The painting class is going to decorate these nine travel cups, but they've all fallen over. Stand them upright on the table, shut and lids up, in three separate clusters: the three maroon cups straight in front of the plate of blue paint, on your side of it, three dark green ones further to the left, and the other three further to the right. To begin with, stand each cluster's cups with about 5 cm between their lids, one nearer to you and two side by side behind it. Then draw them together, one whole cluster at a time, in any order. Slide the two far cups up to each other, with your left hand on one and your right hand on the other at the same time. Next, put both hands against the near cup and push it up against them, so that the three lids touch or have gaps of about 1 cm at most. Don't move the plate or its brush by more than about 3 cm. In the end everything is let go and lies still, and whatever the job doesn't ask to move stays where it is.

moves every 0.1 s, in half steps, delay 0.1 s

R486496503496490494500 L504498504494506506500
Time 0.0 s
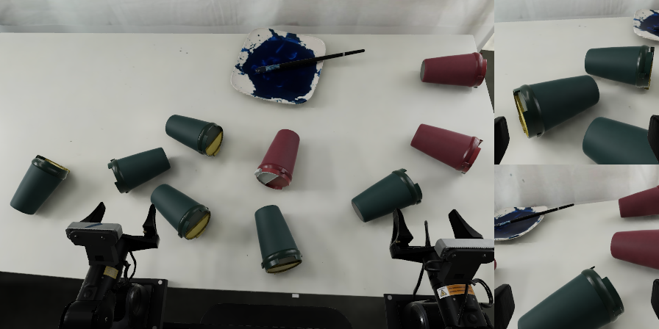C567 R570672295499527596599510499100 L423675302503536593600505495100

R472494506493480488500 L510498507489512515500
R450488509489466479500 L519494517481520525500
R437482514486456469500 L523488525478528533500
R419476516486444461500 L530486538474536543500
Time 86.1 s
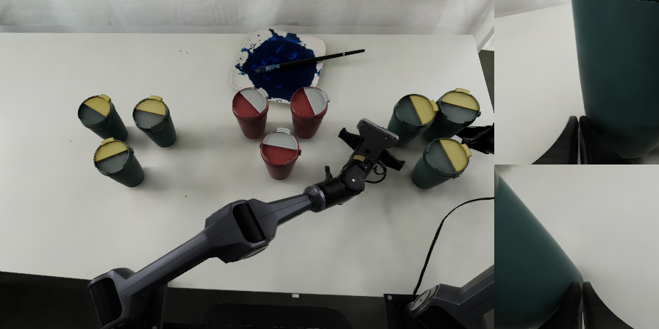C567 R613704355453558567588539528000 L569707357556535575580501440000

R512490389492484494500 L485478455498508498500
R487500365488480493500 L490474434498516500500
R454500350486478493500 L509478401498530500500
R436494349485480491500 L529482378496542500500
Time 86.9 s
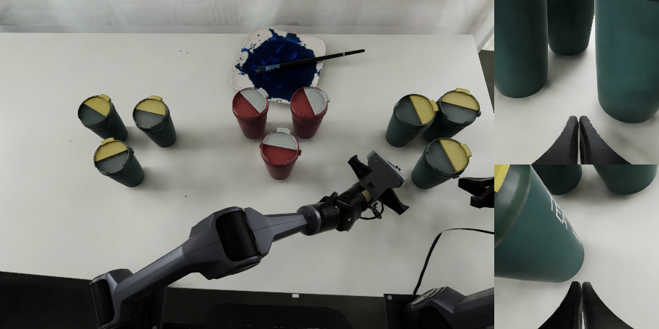C567 R603700318449568552586536537000 L574705327575540553557501418000

R469528490496496494500 L539506446498522504500
R486518497 L535506486498510500500
R498506500 L522502507
L505506514
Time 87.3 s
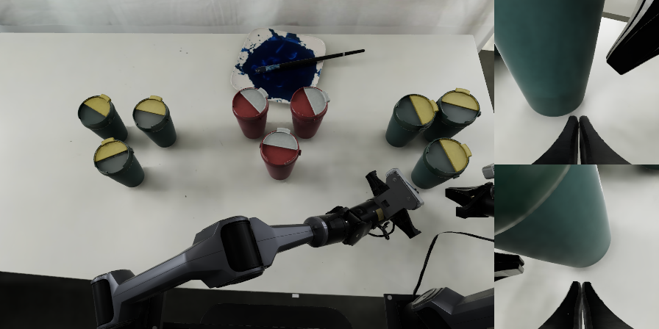C567 R598703315449571549585535538000 L581705315581542541545500411000

L497506512
L495504512
L495502512
L495502512
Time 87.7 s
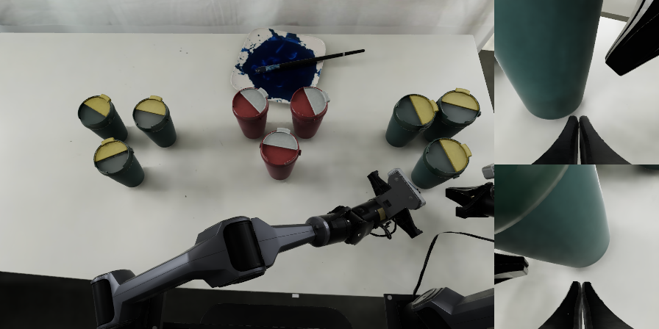C567 R598703315449571549586534538000 L582706316581542541545500411000

L495502512
L497500510
L498500508
L498498504
hold
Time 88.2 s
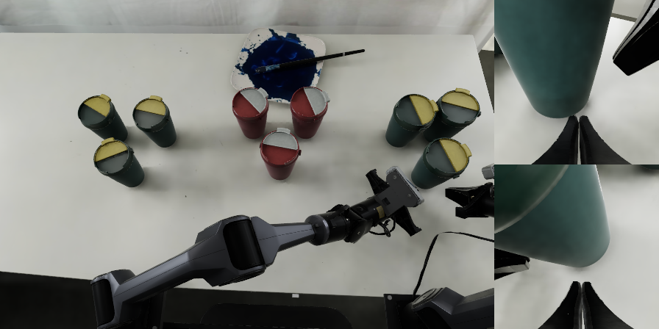C567 R598703315449571549586534538000 L581707317581542542546500411000

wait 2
R492500508 L507496510
R485500517 L513496517
R486500531 L518496529
R492498540 L516502537
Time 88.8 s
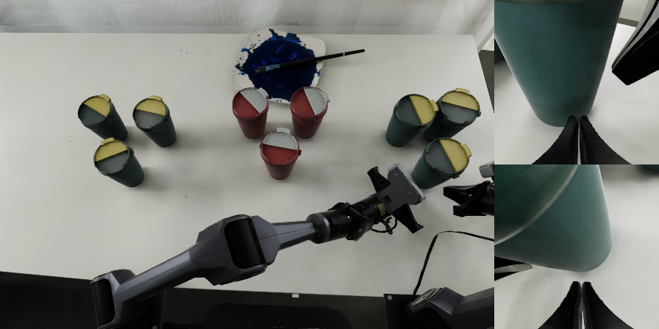C567 R597703316449571549586534539000 L583705319581540543547500412000

R500498542 L510506538
R508498542 L506506534
R508500538 L504506528
R508500536 L503506524
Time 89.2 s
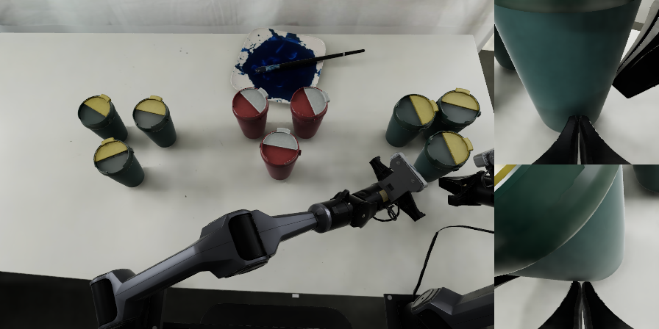C567 R596703322449571549586534539000 L584705325581541543547500412000

R508500532 L503504518
R510500528 L503504514
R507500522 L503504510
R507500518 L504504506
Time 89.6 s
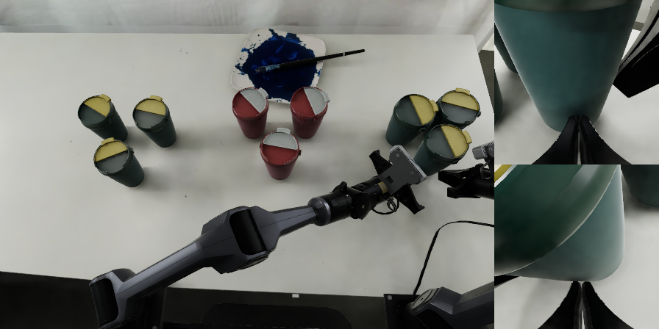C567 R596703326449571549586534539000 L585706329581541543547500412000

R505500514 L502504502
R507500512 L502504498
R505500510 L502504496
R505500510 L502504496
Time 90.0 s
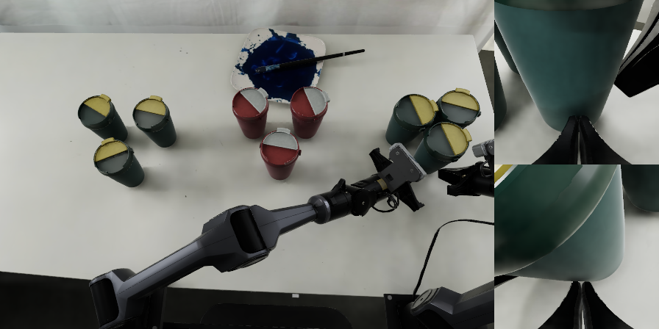C567 R596703327449571549586534539000 L585706330581541543547500412000

R504500508 L502504496
R504500508 L502502496
R504500506
R502500506
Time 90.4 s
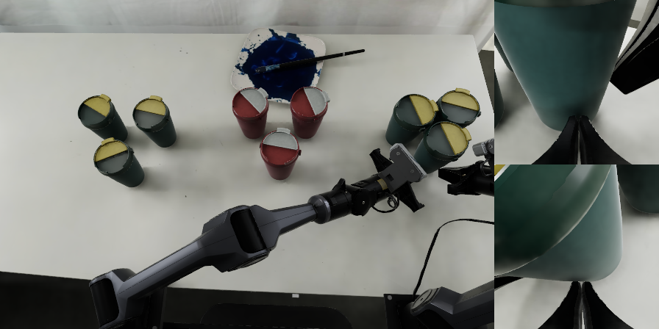C567 R597703327449571549586534538000 L585706330581541542546500411000

hold
hold
hold
hold
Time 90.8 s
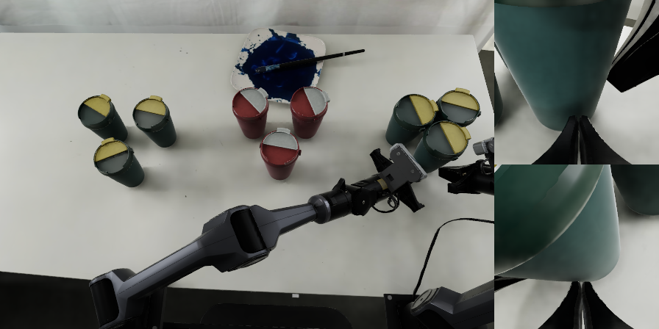C567 R597703328449571549586535538000 L585706330581541542546500411000

R505492490 L492498500500498502500
R509482481 L484496499
R488470465498496494500 L462482502498494506500
R465460452495492488500 L444462507496492504500
R422468438491486480500 L415432523494490506500
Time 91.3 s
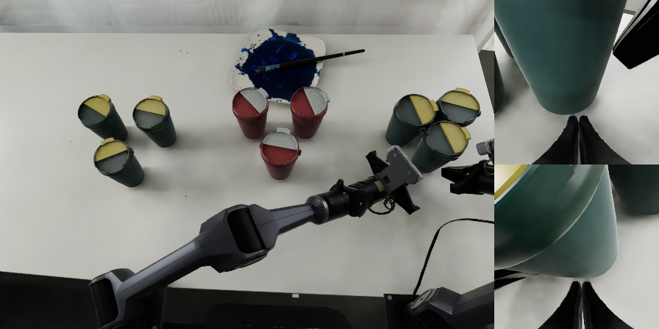C567 R597700326451572550587533538000 L581708329579546541547500411000

R394482432489482477500 L392414536490488507500
R372500435488478473500 L374406543489488511500
R368512439488476469500 L366410539485492513500
R374520459490474470500 L361416530485498513500
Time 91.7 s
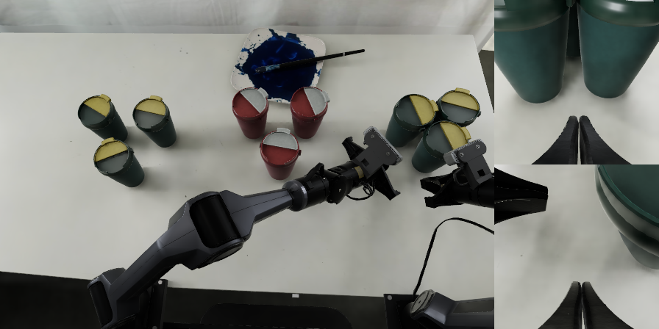C567 R579696318456579541586524546000 L564695334573552543552498415000

R385522476493474474500 L361418522487504513500
R390518512497472478500 L361420514491512511500
R392512538499470482500 L360422510494516508500
R396504568503470486500 L358432506499520510500
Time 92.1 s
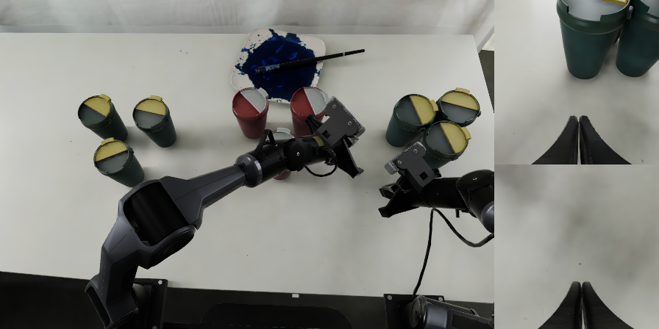C567 R558699316459586531579516559000 L542680340570560538551495414000

R401500590507470490500 L354440504503522514500
R418496611512470493500 L348460500505522520500
R435494624514470497500 L344474499505522524500
R461494634518472499500 L340496499502520528500
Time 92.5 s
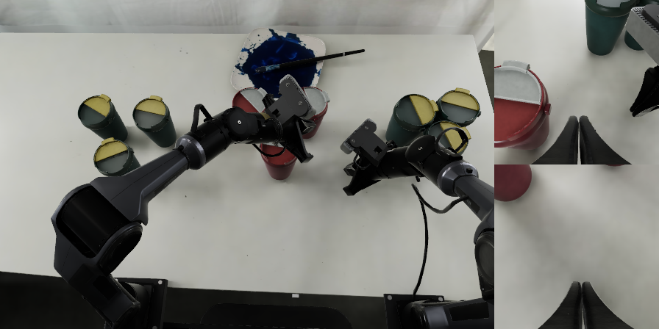C567 R540699331457586527568511572000 L517670343570564532542499409000

R480496637520472499500 L338510499498516530500
R495504624520472499500 L340528503490510531500
R504512612518476499500 L342542507486504531500
R502524580512482497500 L357564524473494524500
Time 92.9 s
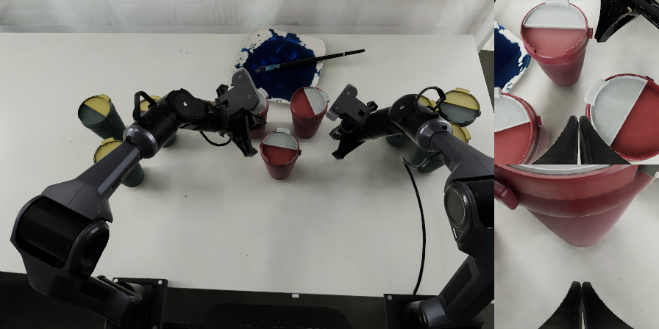C567 R536699354453583530558503582000 L491670346562574527536504407000

R495532556508488498500 L370580537465484516500
R496522528504494500500 L405602557458474504500
R499510512 L434616572456466494500
R502500504 L472618570459464488500
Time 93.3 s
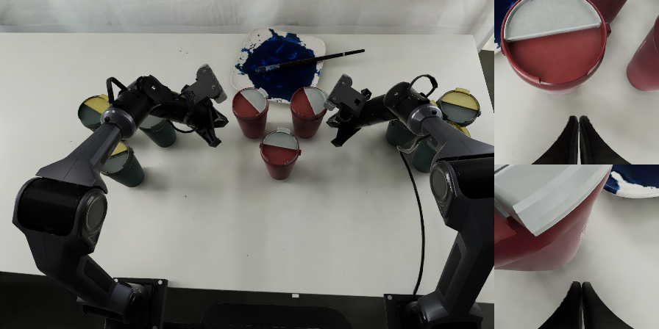C567 R535704363451582530553500585000 L471683354553582519545491411000

R502496502 L499612562465466486500
R504498502 L522590541477474487500
R504498502 L534572528486482493500
R504498502 L527540515494490496500
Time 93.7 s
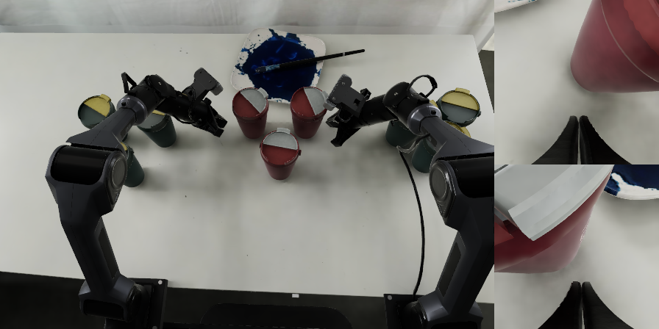C567 R535704364451582530553500585000 L469701363556582512558473423000

R504498502 L519518509498494498500
L508504504
L504502504
L506504500
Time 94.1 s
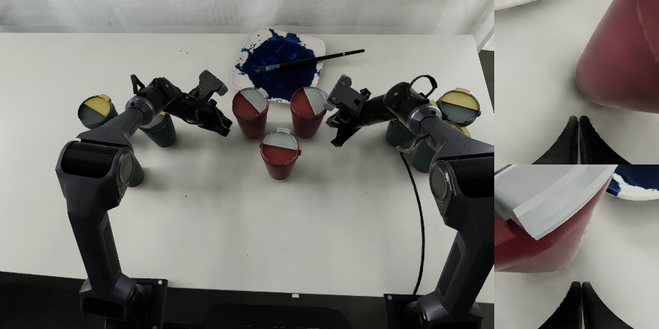C567 R535704364451582530552500585000 L471704364556582513559471425000

L504504500
L504504500
L504504498
L502502498
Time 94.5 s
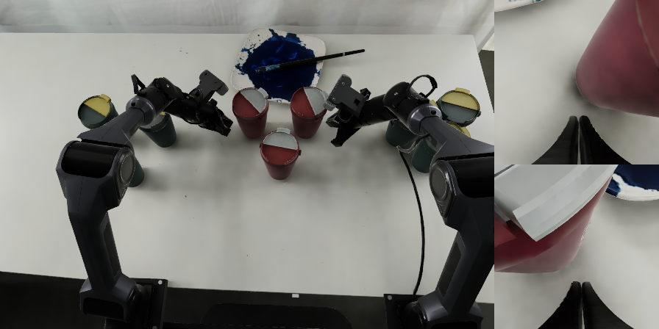C567 R535704364451582531552500585000 L472704365556581513560471425000

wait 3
R488500501 L510502497
R478500501 L522502497
R468498502 L534502496
R460500500 L540500498
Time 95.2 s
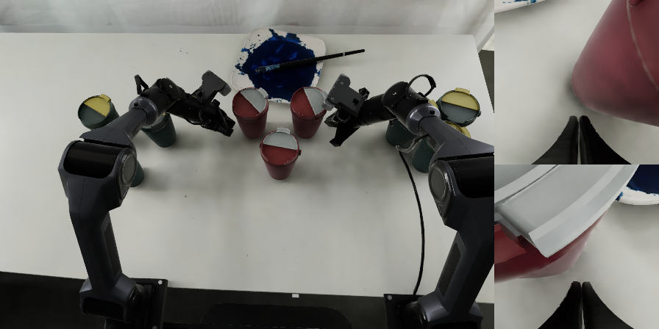C567 R533703364450581530552499586000 L474705364556582513560471426000

R464502500 L534498502
R470504500 L528496504
R476506499 L524496503
R480508499 L520496503
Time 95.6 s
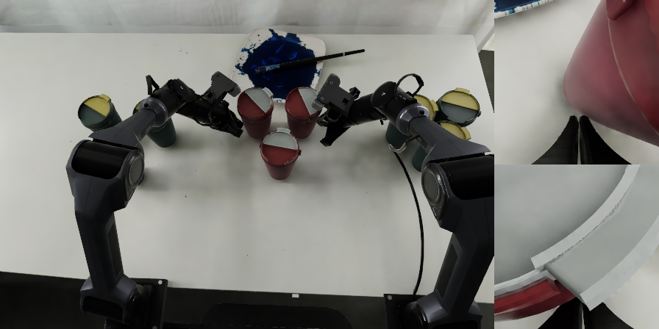C567 R528702364450581531551499586000 L479705364556582513560470426000

R484508499 L516496503
R488508499 L512496503
R492510498 L508496504
R494510498 L504498504
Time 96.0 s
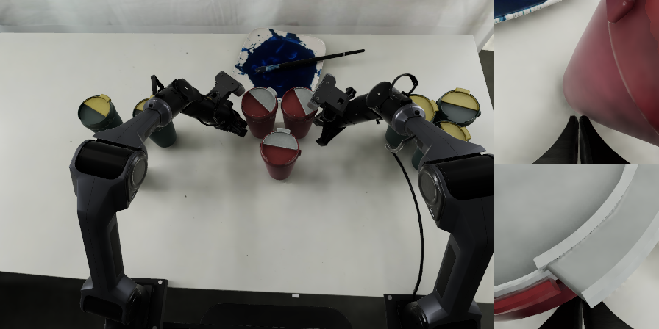C567 R526702364450581531552499586000 L481705364556582513561470426000

R496510498 L502498504
R496510498 L502496504
R496508498 L502496504
R496508498
R498504498
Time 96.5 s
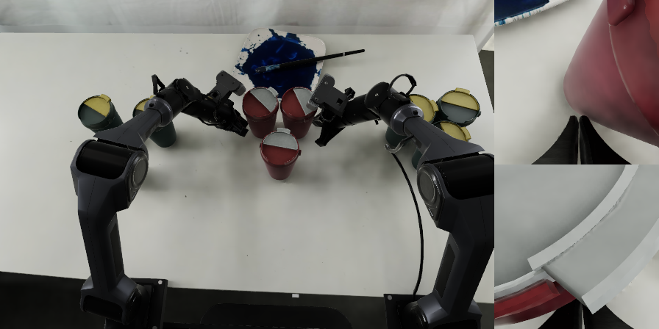C567 R526703364451581531552499585000 L482705364556582513560470426000

hold
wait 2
R510490495500500498500 L488490495
R519482489500502496500 L475482491502498504500
R524472467503510488500 L464476470509496516500
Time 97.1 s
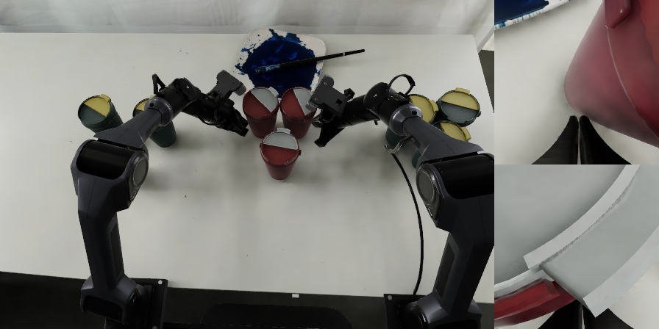C567 R526703364451582530552499585000 L482705364556582513560471426000

R529462444507518480500 L459472448516492529500
R516464423517528477500 L470478422528488539500
R503472410527534474500 L487484403538488542500
R485482407537530488500 L512492385548490527500
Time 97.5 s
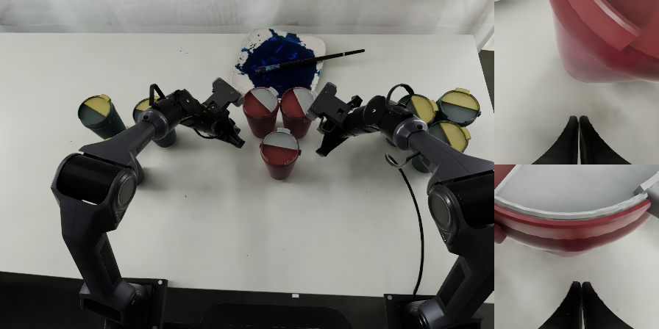C567 R528699354464585538560490580000 L477701355542588523566488426000

R475488411544526502500 L529494378551494513500
R487494439541516510500 L542496388547498487500
R488496459529508516500 L530492432531500482500
R491494478517502517500 L515490475517500483500
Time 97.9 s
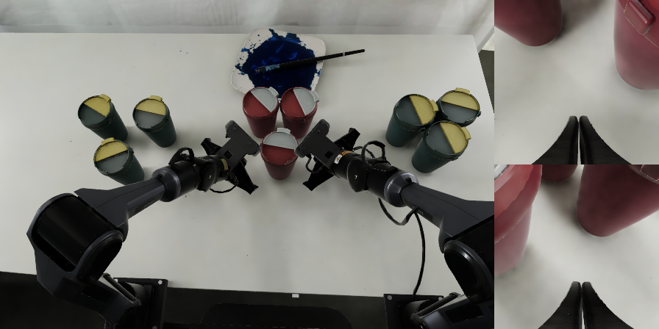C567 R524699340472576558568474568000 L482702334534583545568512427000

R478500465520494527500 L517490475517502479500
R482500469515492521500 L516494471513504479500
R480508457514486529500 L533500450510512469500
R477514451510480538500 L549502439508518462500
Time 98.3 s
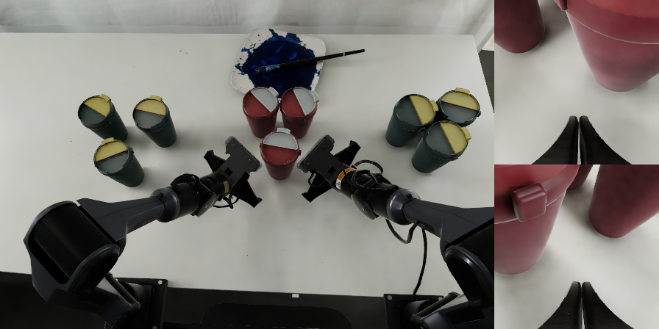C567 R522700335463568564570475567000 L485702330541575551568511428000

R467520438503472548500 L557510453504518464500
R460526432495468550500 L557522473500514472500
R453524452492476540500 L534520490497506484500
R449522475492482531500 L514512495500502492500
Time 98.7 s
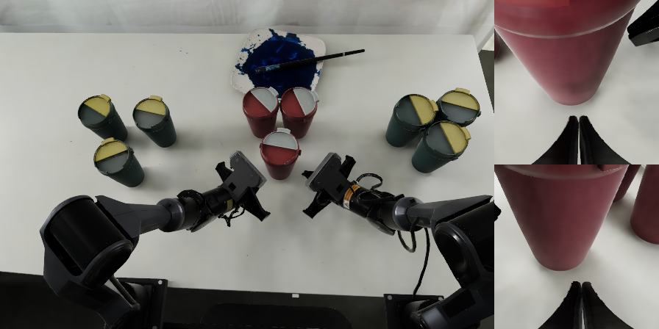C567 R516703327439555557564490577000 L493704324558566549563502423000

R469514492495492518500 L504502500
R484504499499496510500
R494496500
R498496502
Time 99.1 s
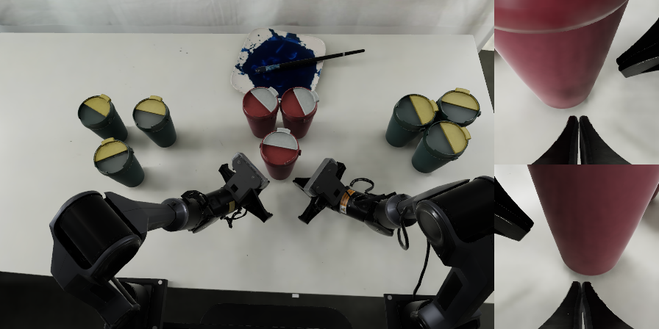C567 R512706325432551552560499580000 L495704324559564548563500422000

hold
hold
L496502498
L496504498
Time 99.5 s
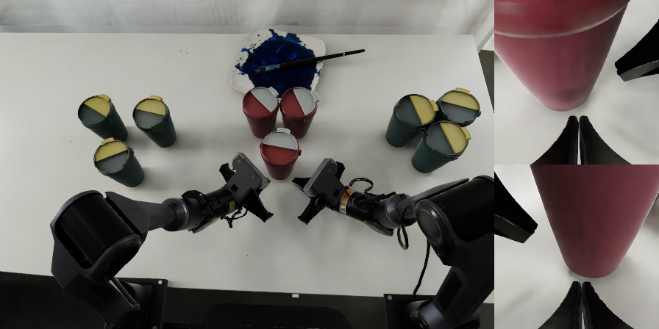C567 R511706325431550552560499580000 L495704324560564548563500422000

L496504498
hold
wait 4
R492500508 L507498510
R485500517 L513498519
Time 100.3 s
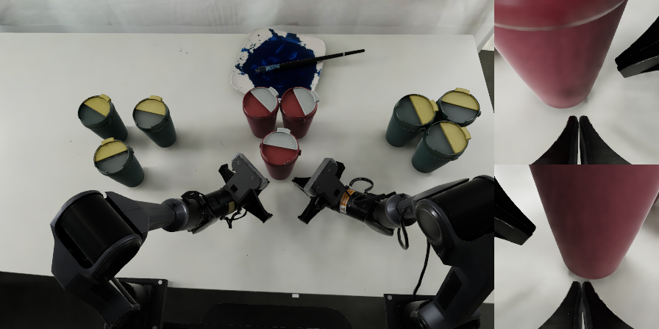C567 R511705325431550552560499580000 L495705323560564548563500422000

R484500531 L516498533
R488502537 L514496543
R492506534 L506498544
R496506530 L502498540
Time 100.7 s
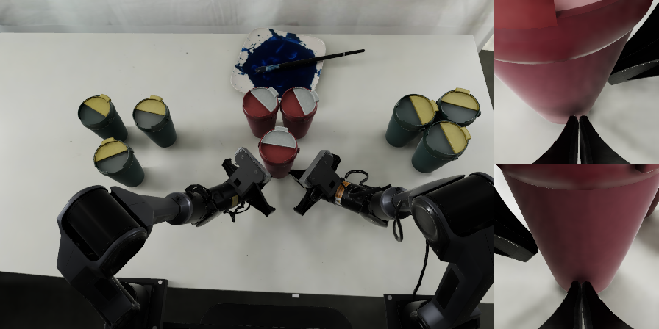C567 R509705330430548553560499580000 L497705328560563549563500422000

R500504528 L500498534
R501504526 L500496532
R501504522 L502496528
R501504518 L501496526
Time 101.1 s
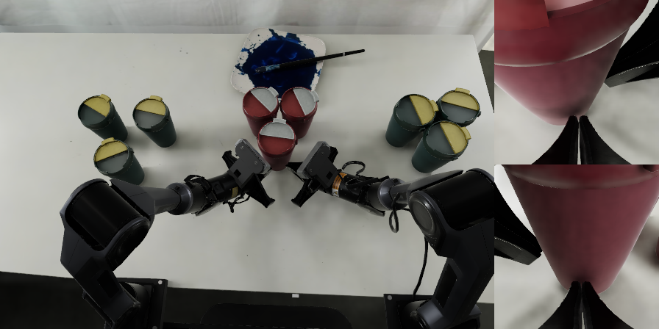C567 R508705335430548552560499580000 L496705333560564548562500422000

R503506514 L501496522
R503506510 L501496518
R502504506 L501496514
R502504502 L501496512
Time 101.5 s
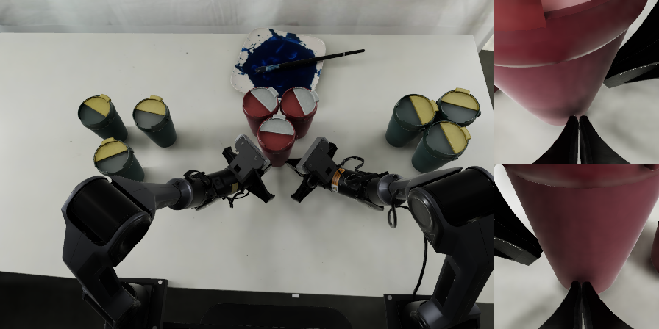C567 R508705337430549552559499580000 L496705335560564548562500422000

R502504502 L501496510
R504504502 L501496510
R504504502 L503496510
R502502502 L502496508
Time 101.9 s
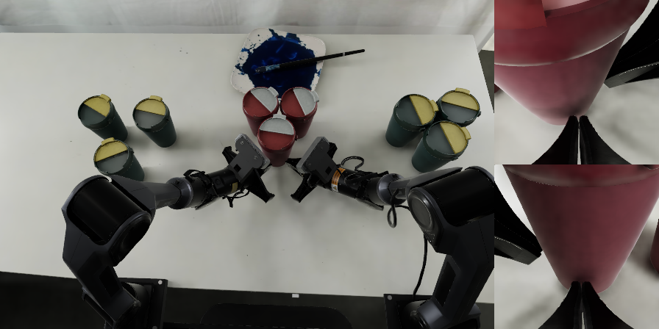C567 R508705337430549552560499580000 L496705335560564548562500422000

R502502500 L500496506
L500496504
L500496504
L500496502
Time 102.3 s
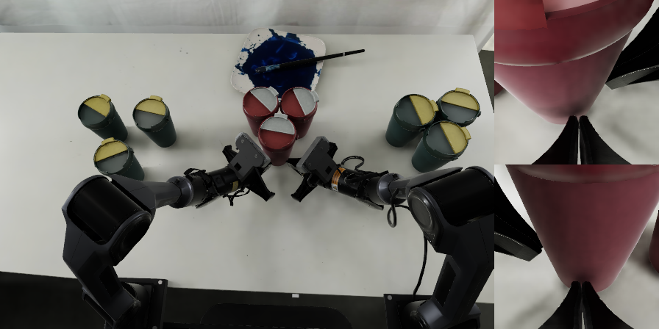C567 R508705338431550552560499580000 L496705336560564548562500422000

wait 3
L492490492
L481480485502502502500
L454466472508506508500
L434460460513510515500
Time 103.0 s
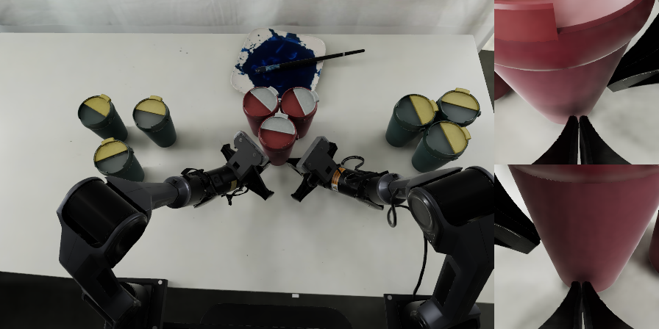C567 R508705338431550552560499580000 L495702336560563549563501422000

R505494488 L403458451522516531500
R513488475 L381458450530522542500
R491484450498492498500 L361464452539524556500
R464480432498484496500 L349472454542524564500
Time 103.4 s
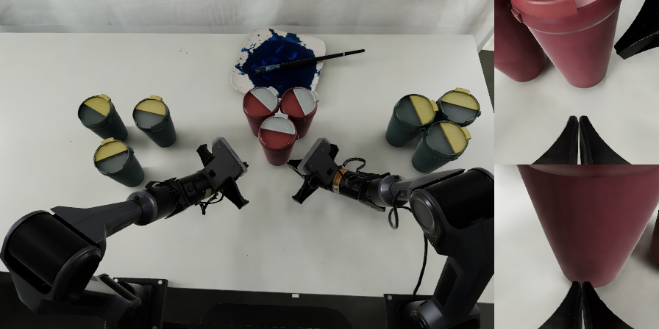C567 R509705336431550552560499580000 L480693330554565553555520419000

R421482418500476496500 L343482459540518570500
R391488408500470494500 L342488461536512570500
R369490415500472494500 L340496463528500567500
R360488430502478496500 L338500463521490563500
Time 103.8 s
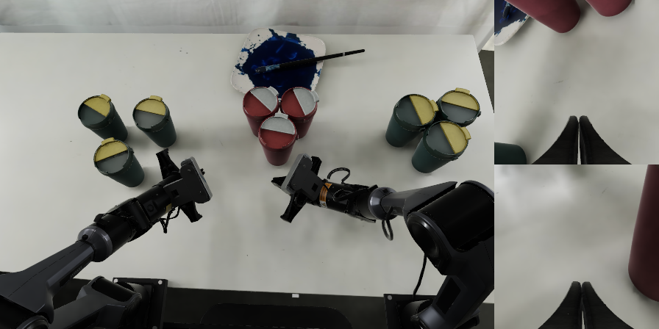C567 R496703322426553541547498588000 L454687325536567565535555424000

R350476470506492500500 L336504461511470549500
R348474502508502502500 L335506459506456538500
R361478550508516506500 L347508458501438514500
R374480583509524510500 L359510458498426498500
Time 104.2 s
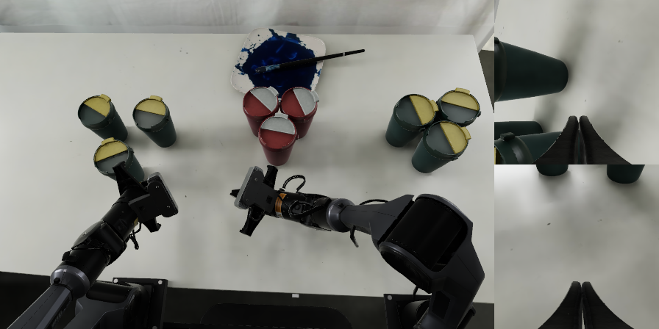C567 R471700317423552538541494591000 L427686320506566575532570436000

R396488616507532516500 L380510461499420482500
R411494633505534518500 L392510464500416472500
R426506642503534522500 L404508467502418468500
R436514646503534522500 L410506471504418466500
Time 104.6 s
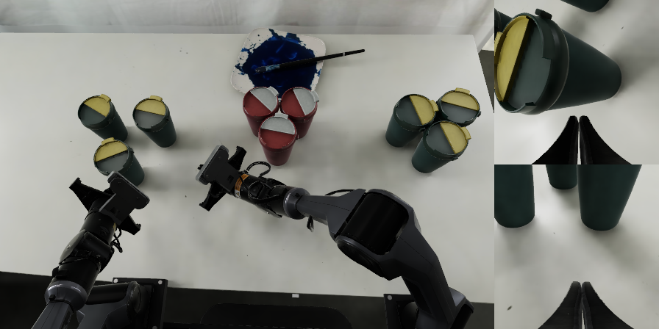C567 R453698335426544552555494583000 L407686315479567571563565458000

R447522631503528520500 L413502477506418464500
R454524613503522516500 L413498483506416464500
R460520578503514510500 L411502485500416464500
R465516552502506504500 L407502487496416462500
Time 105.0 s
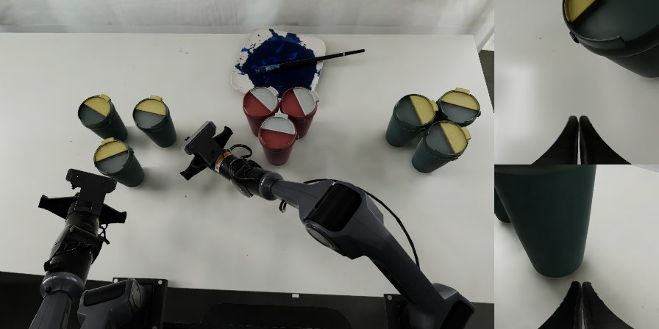C567 R443703355431535563567499574000 L392684312461569561585552495000

R477508527 L402508497484422463500
R489500513 L400516507472430459500
R496496504 L418530531460466456500
R498494504 L439544549453494450500
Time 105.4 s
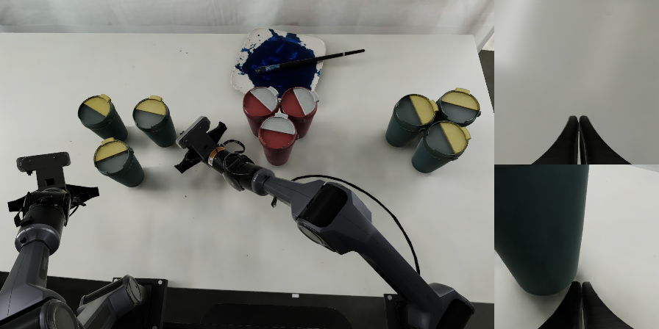C567 R440705360431535564568499573000 L375685313455582535588535530000

R498494504 L468548574461532448500
R498494504 L489552589471552446500
R500496502 L506550602487570447500
L516544607501578450500
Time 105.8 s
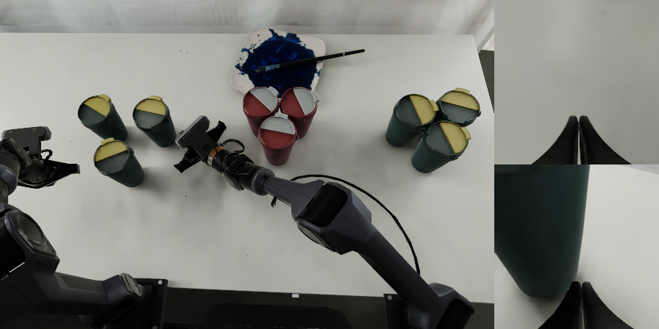C567 R440705360431534564568499573000 L368691326483596521598514513000

L522538607518580457500
L526532607528582460500
L530526607538580468500
L532522604545578474500
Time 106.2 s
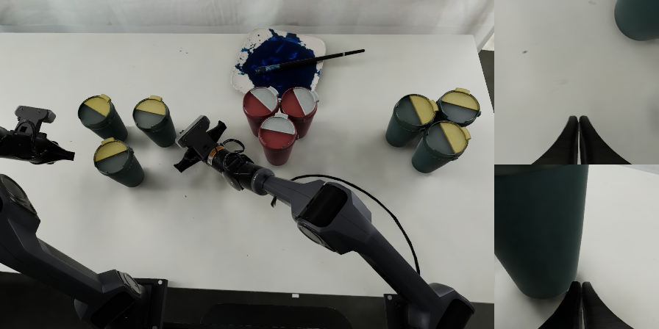C567 R440705360431534564568499573000 L368697345515594531596494471000

L539522596547570479500
L543524590547564483500
L550528569537548488500
L553530553528534490500
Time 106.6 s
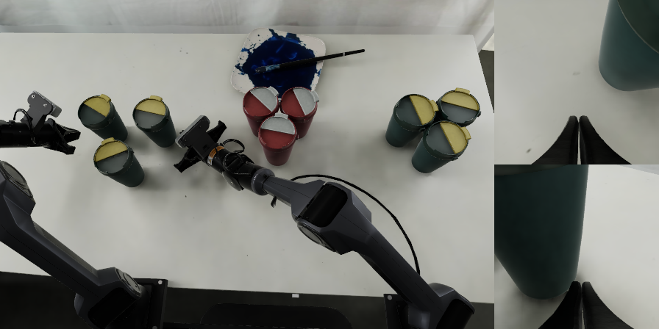C567 R440705360431534564568499573000 L372701361538582543578497438000

L542522530514520491500
L531510518508512494500
L519502509504506496500
L516500503502504496500
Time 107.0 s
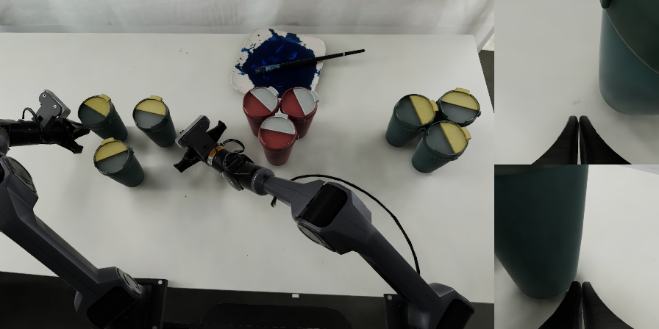C567 R440705360431534564568499573000 L375705366544577546572500430000

L516502501502504496500
L516502501500504496500
L516502501
L512502499
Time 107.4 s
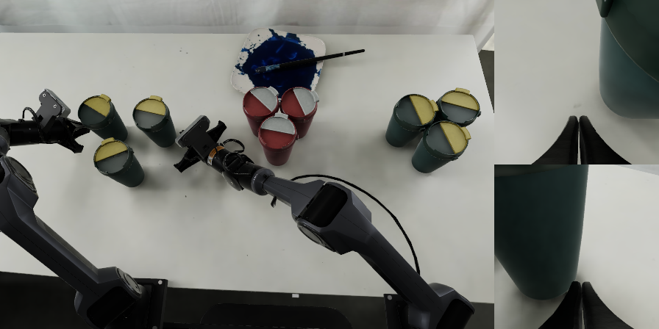C567 R440704360431534564568499573000 L376704366545577546571501430000

L508502500
hold
hold
hold
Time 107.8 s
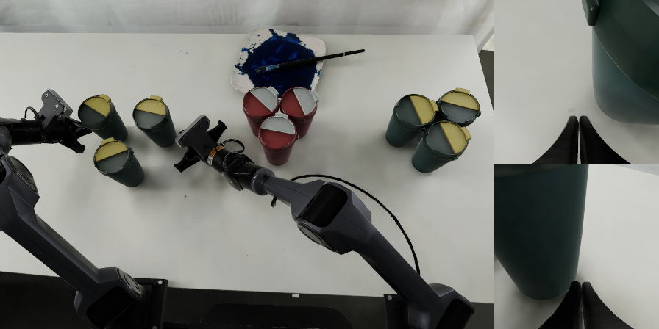C567 R440704360431534564568499573000 L377704366546576545570500429000

hold
R488500501 L510500499
R478500501 L522502499
R466498504 L532502496
R458496502498500500500 L536498498
R458494498 L528492500504498504500
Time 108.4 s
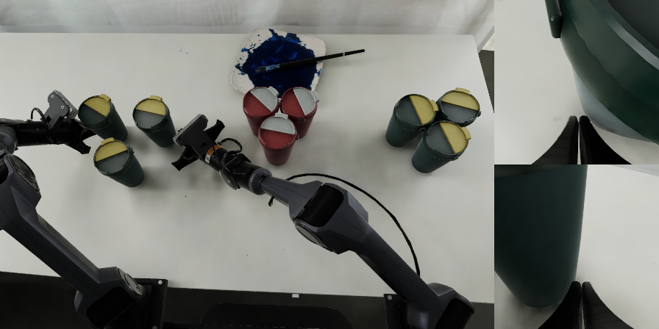C567 R438705362432534565569499572000 L382706365548576544570497429000

R464496496 L524492501504498504500
R470498496 L518492501
R472496494 L516494499
R475496491 L512494499
